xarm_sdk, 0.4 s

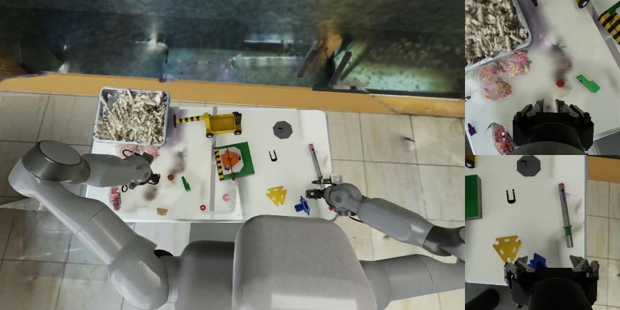R 329 -324 166, 25 3 -97, 14 -99 0, 89. L 363 389 149, 20 3 -98, -35 -93 -10, 27. Camera 70 47 1388, 32 0 -95, 5 -100 1
right.set_servo_cartesian([329.0, -323.6, 165.8, 179.8, -14.5, 8.0])
right.set_gripper_position(850)
left.set_servo_cartesian([362.5, 389.3, 148.9, -174.1, -10.1, -21.7])
left.set_gripper_position(260)

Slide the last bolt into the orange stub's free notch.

right.set_servo_cartesian([328.9, -323.5, 165.7, 179.7, -14.5, 7.9])
left.set_servo_cartesian([365.6, 399.1, 143.8, -172.8, -8.8, -24.1])
left.set_gripper_position(263)
